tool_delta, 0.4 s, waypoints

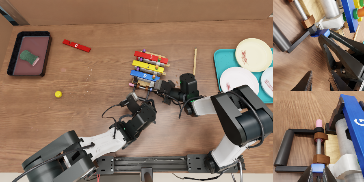R 60 749 262, -82 45 34, 29 -17 94, 13. L 44 722 193, 39 57 72, 55 -77 32, 20. Camera 795, -2 95 32, 100 3 0

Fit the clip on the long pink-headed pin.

R490501502501500500487 L500500500500500500501
